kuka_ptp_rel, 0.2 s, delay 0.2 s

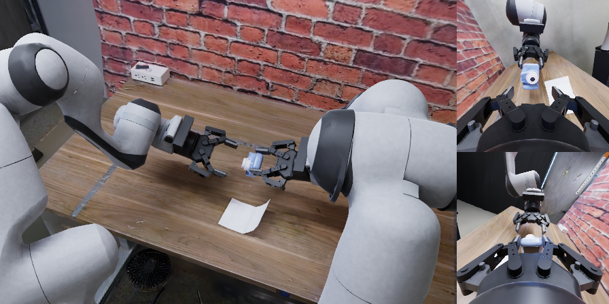R joints 1 23 7 -125 90 112 144, 535 27 179, 8 96 -27, 92 4 39, 49. L joints 49 36 -42 -124 -63 120 120, 541 112 147, 10 -96 -27, -94 0 -34, 85. Camera -221 -169 981, 67 25 -70, 35 -94 0

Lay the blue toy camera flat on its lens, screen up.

R: PTP_REL {A1 2.12, A2 2.50, A3 0.08, A4 4.72, A5 -5.58, A6 0.81, A7 -7.59}
R: GRIP(8.7)
L: PTP_REL {A1 -1.40, A2 -2.02, A3 3.98, A4 0.64, A5 4.81, A6 2.60, A7 -7.76}
L: GRIP(84.5)
